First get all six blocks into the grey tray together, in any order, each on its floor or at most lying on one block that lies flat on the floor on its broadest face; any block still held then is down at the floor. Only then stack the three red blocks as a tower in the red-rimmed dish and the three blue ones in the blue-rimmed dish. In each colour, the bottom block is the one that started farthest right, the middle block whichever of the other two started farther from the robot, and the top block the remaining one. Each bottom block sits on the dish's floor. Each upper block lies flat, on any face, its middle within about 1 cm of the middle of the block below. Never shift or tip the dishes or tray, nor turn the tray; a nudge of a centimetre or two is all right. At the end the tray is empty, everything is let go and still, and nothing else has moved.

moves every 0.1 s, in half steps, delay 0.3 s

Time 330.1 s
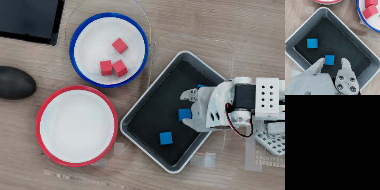C579 R515656273463593501513507401030

R459502532533408482500
R461502531531408480500
R463504529529408481500
R463506529527406481500
R459510532525404479500
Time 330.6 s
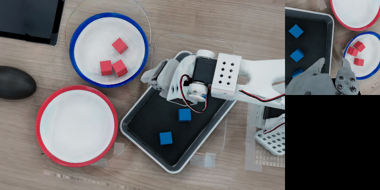C579 R502652282471595507583529452030

R457512534523404480500
R459516532517422483500
R461518529512436486500
R479524516507466493500
R495530507502490498500
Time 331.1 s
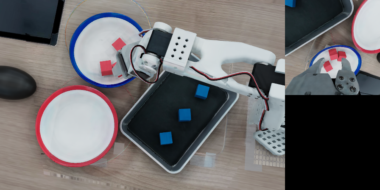C579 R491653290479598508590516540030

R502518500
R500504500
hold
hold
R498496500
